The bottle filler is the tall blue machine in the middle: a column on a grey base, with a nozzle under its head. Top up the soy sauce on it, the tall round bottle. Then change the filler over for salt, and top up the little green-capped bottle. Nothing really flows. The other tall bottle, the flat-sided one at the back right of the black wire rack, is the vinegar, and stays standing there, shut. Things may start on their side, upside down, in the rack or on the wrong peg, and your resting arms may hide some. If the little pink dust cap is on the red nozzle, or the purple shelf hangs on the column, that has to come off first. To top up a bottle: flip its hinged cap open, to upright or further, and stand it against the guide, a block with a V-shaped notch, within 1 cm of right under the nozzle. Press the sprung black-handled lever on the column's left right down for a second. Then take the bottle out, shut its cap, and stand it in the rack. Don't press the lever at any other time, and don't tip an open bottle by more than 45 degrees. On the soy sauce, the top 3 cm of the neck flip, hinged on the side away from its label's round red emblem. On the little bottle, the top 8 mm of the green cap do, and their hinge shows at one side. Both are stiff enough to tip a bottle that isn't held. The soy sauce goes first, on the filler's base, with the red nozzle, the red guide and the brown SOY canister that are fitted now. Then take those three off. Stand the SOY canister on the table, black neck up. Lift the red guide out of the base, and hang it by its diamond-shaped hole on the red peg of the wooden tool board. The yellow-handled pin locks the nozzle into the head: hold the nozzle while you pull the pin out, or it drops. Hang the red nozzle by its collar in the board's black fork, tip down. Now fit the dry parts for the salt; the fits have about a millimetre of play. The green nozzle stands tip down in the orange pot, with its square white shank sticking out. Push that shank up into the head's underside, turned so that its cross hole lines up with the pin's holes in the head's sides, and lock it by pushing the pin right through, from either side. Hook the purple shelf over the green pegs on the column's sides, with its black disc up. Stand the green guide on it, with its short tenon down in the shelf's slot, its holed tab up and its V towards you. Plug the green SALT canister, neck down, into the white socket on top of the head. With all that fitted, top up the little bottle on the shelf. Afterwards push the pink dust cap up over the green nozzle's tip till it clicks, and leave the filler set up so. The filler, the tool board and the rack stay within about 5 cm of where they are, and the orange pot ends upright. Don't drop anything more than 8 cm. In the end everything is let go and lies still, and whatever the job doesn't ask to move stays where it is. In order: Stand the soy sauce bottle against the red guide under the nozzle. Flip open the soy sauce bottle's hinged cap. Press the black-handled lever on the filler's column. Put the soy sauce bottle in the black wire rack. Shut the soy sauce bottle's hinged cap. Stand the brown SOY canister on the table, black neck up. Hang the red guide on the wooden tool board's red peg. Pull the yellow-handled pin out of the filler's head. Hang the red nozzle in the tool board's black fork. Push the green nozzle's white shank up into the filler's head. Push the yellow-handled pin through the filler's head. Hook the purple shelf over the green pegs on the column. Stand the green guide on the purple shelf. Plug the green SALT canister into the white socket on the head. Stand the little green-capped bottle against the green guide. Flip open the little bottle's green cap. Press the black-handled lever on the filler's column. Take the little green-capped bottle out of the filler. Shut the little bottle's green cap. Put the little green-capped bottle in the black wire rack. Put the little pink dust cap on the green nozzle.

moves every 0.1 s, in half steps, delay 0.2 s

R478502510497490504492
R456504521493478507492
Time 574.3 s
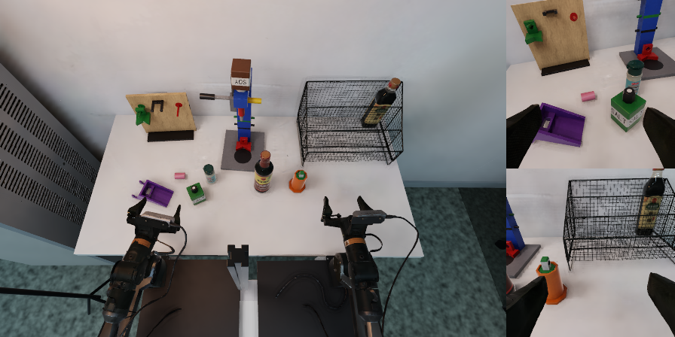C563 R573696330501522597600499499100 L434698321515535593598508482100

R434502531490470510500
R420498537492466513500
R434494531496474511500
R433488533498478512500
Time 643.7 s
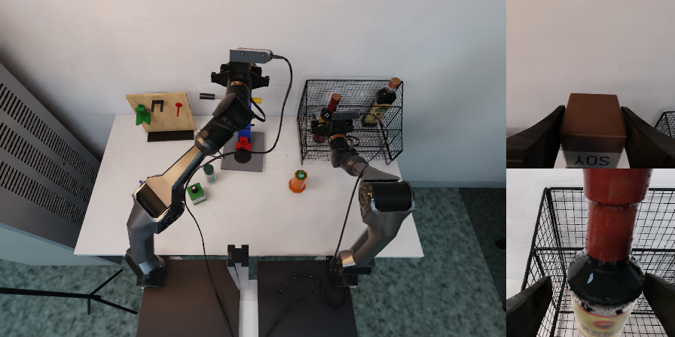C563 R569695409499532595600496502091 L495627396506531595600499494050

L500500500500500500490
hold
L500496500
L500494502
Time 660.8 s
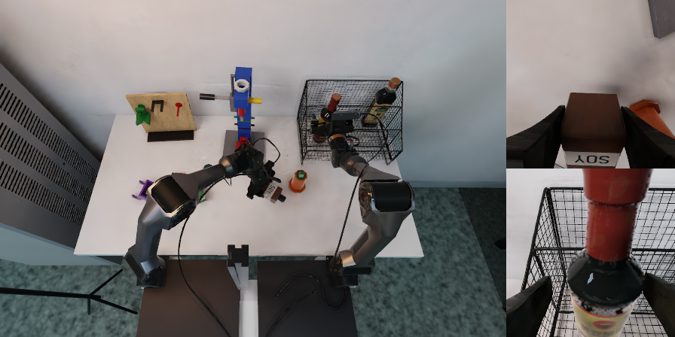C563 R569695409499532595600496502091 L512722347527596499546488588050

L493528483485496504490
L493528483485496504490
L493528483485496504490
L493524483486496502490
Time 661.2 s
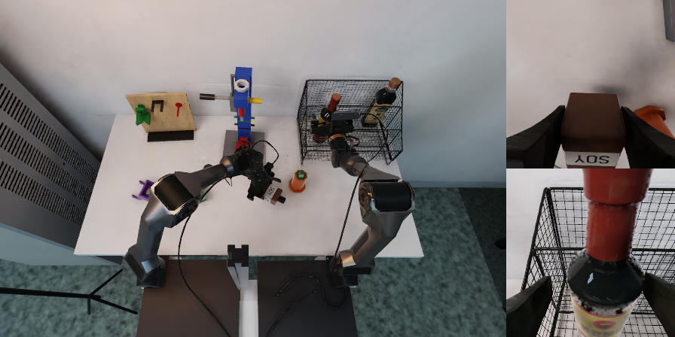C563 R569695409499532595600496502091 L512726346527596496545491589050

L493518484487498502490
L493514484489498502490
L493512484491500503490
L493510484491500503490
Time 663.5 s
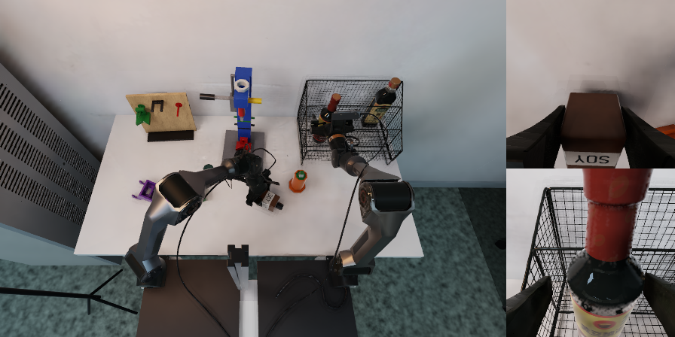C563 R569695409499532595600496502091 L510733342526596489542500591050

L508522501
L508516501
L508510501
L508506501
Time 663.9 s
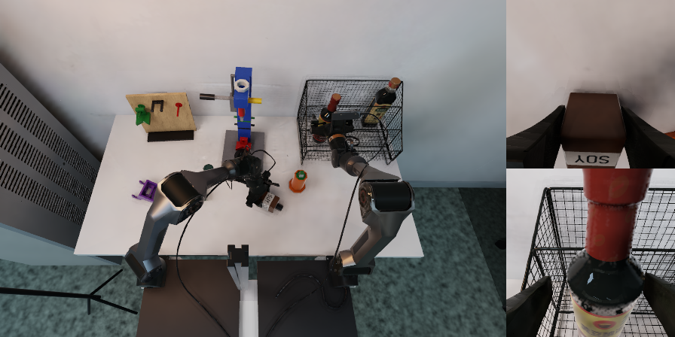C563 R569695409499532595600496502091 L510736342526596489542499591050

L508506501
L506504499
L504504499500500498530
L502504498500500500530
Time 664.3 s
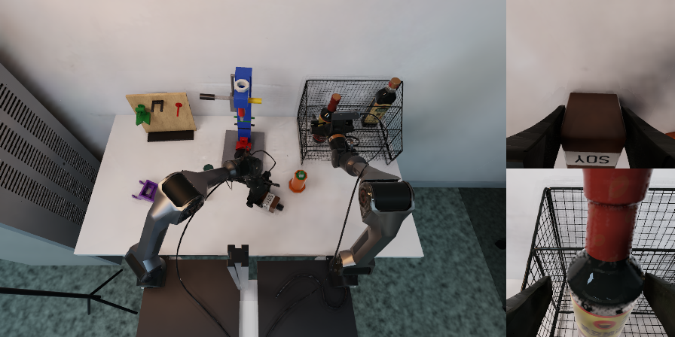C563 R569695409499532595600496502091 L511736342526596489542498591050

L500504500498500500521
L496504499
L494504499
L496500499
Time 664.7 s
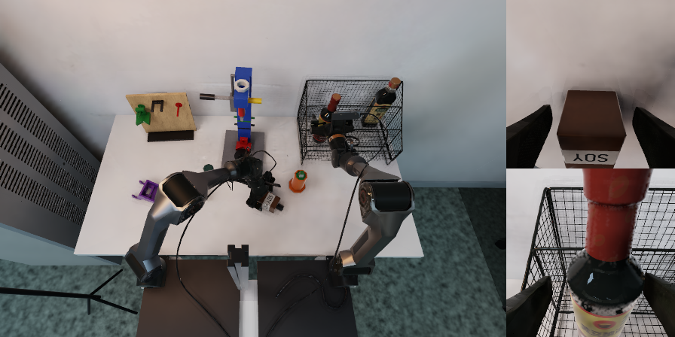C563 R569695409499532595600496502091 L512736342527596490543498590079

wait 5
R501490472 L491472505
R502482443 L482444509
R501480447 L484444509
R502472441502498500489 L481428513506504499500
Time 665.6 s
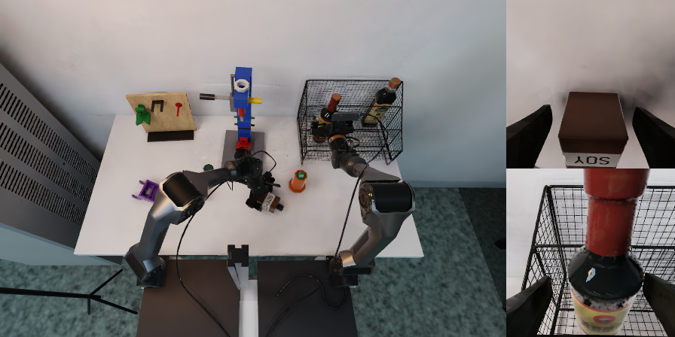C563 R569695405499533594600496502091 L511735342527596488543500591079

R501470433500498498489 L477422514511506498500
R501478445500498498494 L480438511510504500500
R483492444498486489500 L463444514518512499500
R466506437497476483500 L445448515528518501500
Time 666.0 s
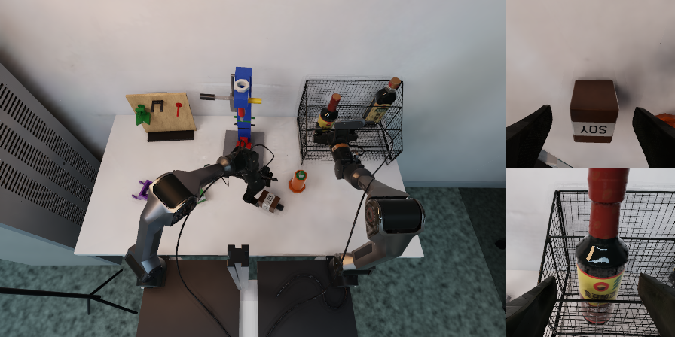C563 R569690396499531595600496502080 L508725343528595490544497590079

R467508444497476483500 L445458513526520501500
R461514444496476485500 L436464515528520503500
R455514445496474487500 L428468518528520503500
R447518440496472487500 L418466518530520503500
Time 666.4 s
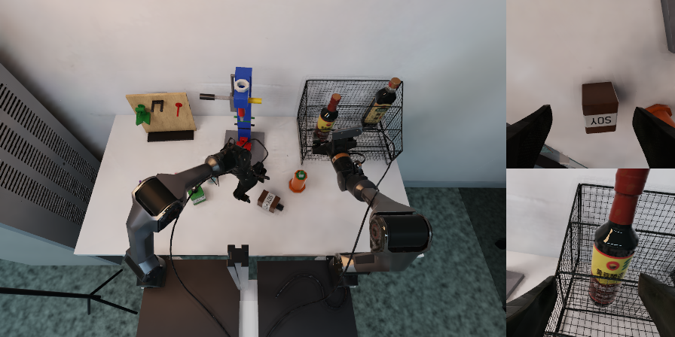C563 R564692387490533594598487514080 L500718344527596497552488584079

R459512456497478491500 L438474518524514502500
R459512458497478493500 L438474516524514502500
R455512454497476493500 L431474514526516504500
R447516444497472491500 L416470516528518505500
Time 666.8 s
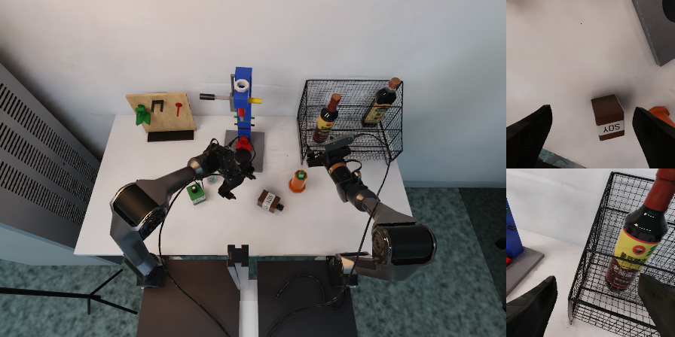C563 R557695379481537591595482527080 L490714346526596505559480578079

R459512456499478492500 L436474515524514504500
R459512456499478494500 L434474515523516506500
R455512454499476494500 L429474514525516506500
R447516444497472493500 L416472514529518509500
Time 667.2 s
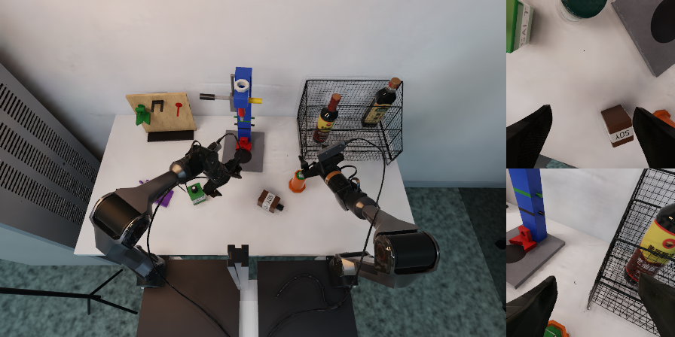C563 R549699370470540586589479541080 L477709347524596514567473569079

R459512456499476494500 L435476513525514506500
R461514457499476494500 L433476513525514508500
R458516452497474493500 L427474512527514511500
R451522443497472493500 L414472514528516513500
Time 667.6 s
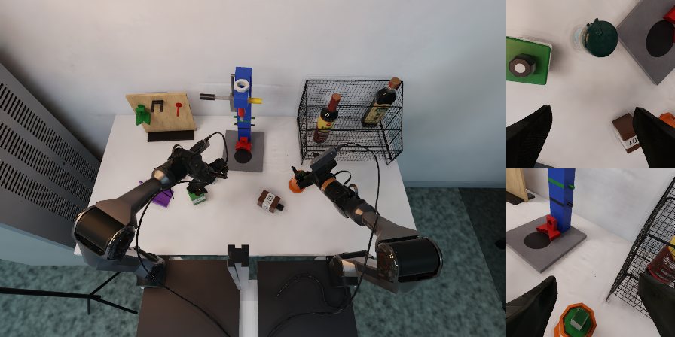C563 R542702362460543581581476553080 L466706347522595523573468561079

R461516455497478495500 L435476511523514510500
R466520451494478497500 L433476511524514512500
R465524447492476497500 L427474510526514515500
R458534436491472494500 L413470511529514517500
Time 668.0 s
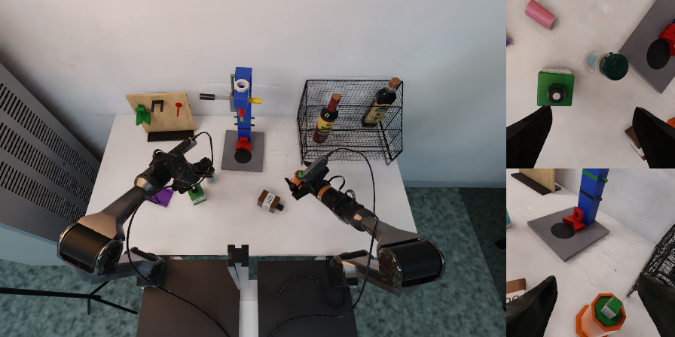C563 R536705355452547574574476563080 L457703348520593530578466553079

R468524452492478497500 L435476511524512512500
R475530455490480498500 L434476509524510514500
R478538452486480500500 L428474508525510519500
R475550443482478497500 L415470508529510521500
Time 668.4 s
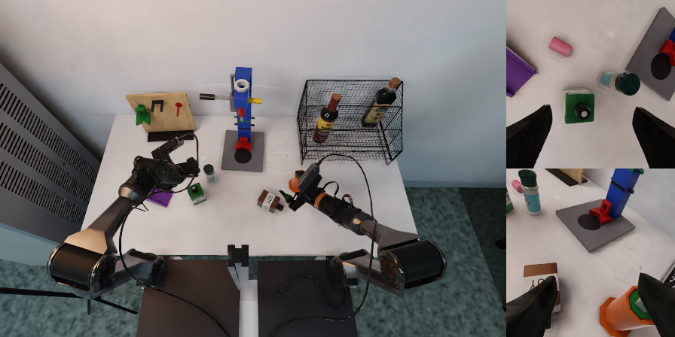C563 R530710347444551565564477573080 L445699348516591539583467544079

R481556446478482498500 L412468507528510525500
R486554455478484500500 L410466507528510527500
R488548461480488501500 L414468505528510527500
R489542470481490503500 L414466505527508531500
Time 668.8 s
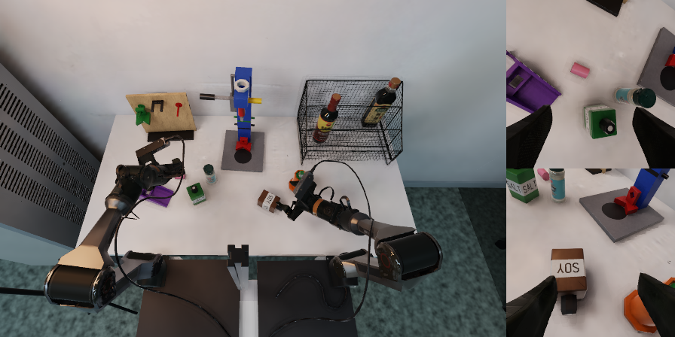C563 R527718339438558553556484581080 L432695348508587549589471536079

R490538478481492503500 L416466504525506531500
R493528484484494501500 L430470504522504526500
R491520492487494502500 L438472504520502524500
R492514501491496503500 L449474503519502522500
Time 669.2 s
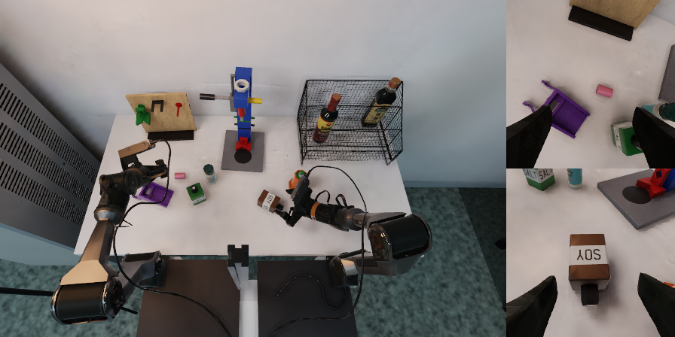C563 R525725334435563544552494585080 L419691348497581558594481530079

R493510507495498503500 L455476504517500519500
R494504509 L467478504514500515500
R497500508 L471480503512500510500
R499498508 L475482504510498510500
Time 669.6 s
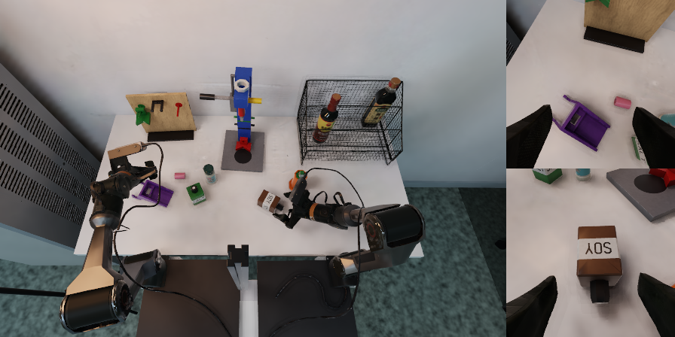C563 R524727333434564539550498587080 L412689348490577563595489528079

R498496510 L477482502510500510500
R499498508 L479482502510498510500
R499498508 L479484502508498510500
R499498506 L481484503509498508500
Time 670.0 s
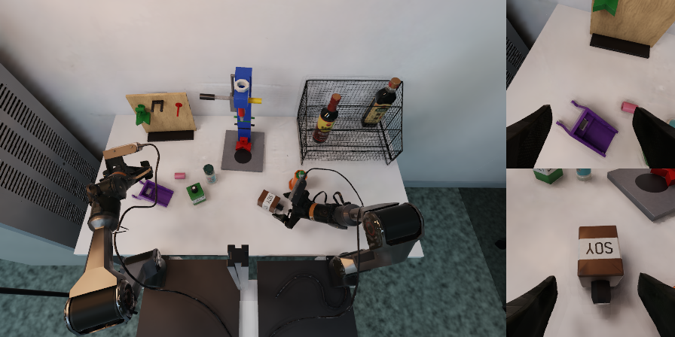C563 R524727333434564539550499587080 L409688347487575565596492528079

R501498506 L479484502508498510500
R501498504 L483486503508500510500
L489486502509500506500
L491488503508498503500
